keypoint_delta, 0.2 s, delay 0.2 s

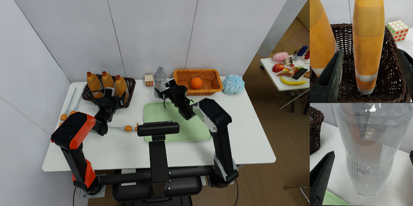R 34 734 609, -51 16 84, 85 0 52, 94. L -219 713 551, 20 15 97, 98 0 -20, 68. Camera 863, -2 83 56, 100 2 0

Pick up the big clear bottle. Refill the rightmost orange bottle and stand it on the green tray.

R481509531533501519464502479 L507511536460503507539503491
